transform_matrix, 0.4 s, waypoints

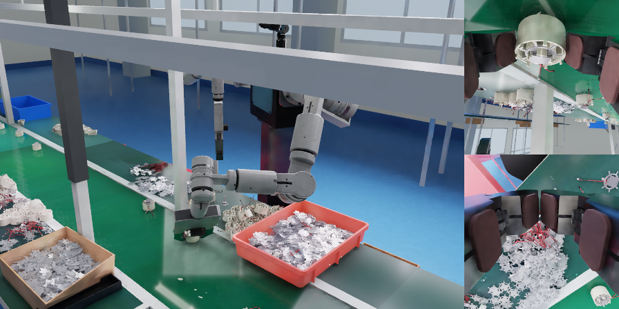R 248 -104 159, -1 2 -100, 34 94 1, 18. L 497 293 15, -10 -70 -71, 99 -13 -1, 49. Camera 857 1739 889, -32 -88 -34, -94 34 0
right matrix: -0.939 0.344 -0.008 0.248 0.344 0.939 0.017 -0.104 0.013 0.014 -1.000 0.159; gripper: 0.018
left matrix: 0.089 0.991 -0.099 0.497 0.700 -0.133 -0.702 0.293 -0.709 -0.006 -0.706 0.015; gripper: 0.049

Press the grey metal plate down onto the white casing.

right gripper: 0.017
left matrix: 0.088 0.991 -0.099 0.497 0.700 -0.132 -0.702 0.293 -0.709 -0.007 -0.706 0.015; gripper: 0.075
